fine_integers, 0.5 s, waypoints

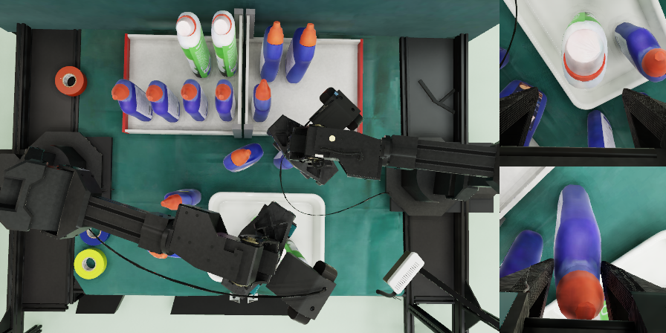R 44 -110 154, -1 -1 -100, -70 -71 1, 37. L -126 -37 267, -10 -17 -98, -85 52 0, 67. Camera -4 0 854, 3 -2 -100, 1 -100 2
4442,-11040,15406,28956,-11849,-107,3685,-12630,-3670,26705,14494,-25885,1456,6680

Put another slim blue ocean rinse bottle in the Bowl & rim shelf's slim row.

7248,-10729,24135,30107,-9267,-108,0,-12709,-3968,28528,14480,-25423,2033,6716
